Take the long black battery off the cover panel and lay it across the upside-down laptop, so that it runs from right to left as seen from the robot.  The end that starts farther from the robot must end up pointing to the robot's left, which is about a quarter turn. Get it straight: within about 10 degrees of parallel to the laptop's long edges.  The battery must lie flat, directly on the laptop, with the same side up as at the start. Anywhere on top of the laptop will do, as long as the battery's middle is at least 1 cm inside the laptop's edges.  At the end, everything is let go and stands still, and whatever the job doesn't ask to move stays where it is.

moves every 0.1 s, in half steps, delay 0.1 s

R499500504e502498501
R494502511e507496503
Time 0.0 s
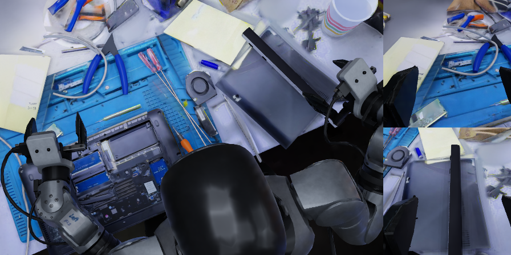C581 R557734318436553556569508572080e573717248 L434737299483532593598500518080e475728221

R488506521503500499500e517492506
R478508530503498497500e522486509
R473516532e527482513
R470524529497500497500e531480514
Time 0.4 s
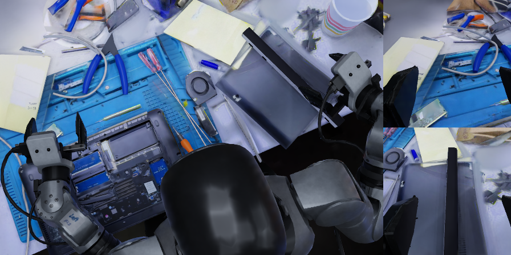C581 R555735322438554557570505572080e575716249 L434737299483532593598500518080e475728221

R470534523493504495500e531478514
R472540517491504495500e529476513
R477542509489506494500e527476514
R484542502488506493500e523480513
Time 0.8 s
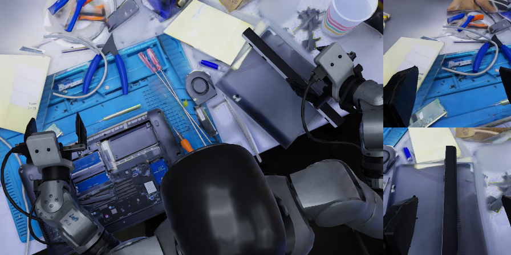C581 R550742326442559556571504570080e581711252 L434737299483532593598500518080e475728221

R490534498489506494500e517484511
R495524496493504495500e511490506
R499512497e506494502
hold
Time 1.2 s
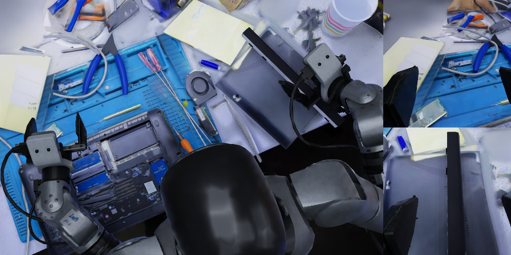C581 R549747326445563554573505568080e583709253 L434737299483532593598500518080e475728221

hold
R501496503
R501496503
R501496503
R501496503
R501496503
R501496503
R501496503
R501496503
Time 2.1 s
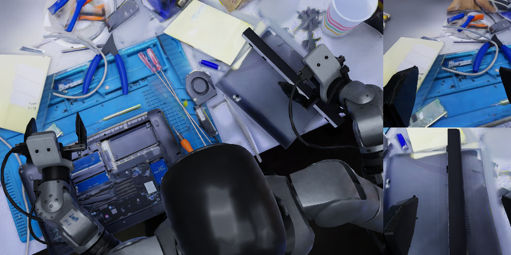C581 R549748325445564554573505568080e583709254 L434737299483532593598500518080e475728221

hold
hold
hold
R502522501500500500492
R503544499500500500492
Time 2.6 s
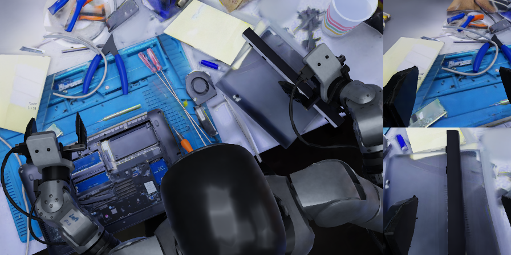C581 R549748326445563554573505568077e583709253 L434737299483532593598500518080e475728221

R503556497498500499485
R501556496499498497489
R499544497500498500488
R498534499500498500493
